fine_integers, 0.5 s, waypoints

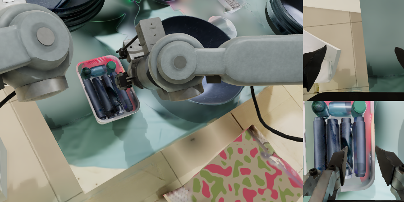R 515 17 93, 42 4 -91, 27 -96 8, 38. L 485 261 151, 41 14 -90, 31 -95 0, 92. Camera 152 197 701, 42 -33 -84, -15 -94 30
51472,1743,9326,30110,4446,6785,3835,48544,26115,15115,-29601,-4691,-6656,9216

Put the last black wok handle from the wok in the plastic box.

50790,3578,15081,30196,4536,6880,9216,48562,26140,15122,-29598,-4706,-6667,9219
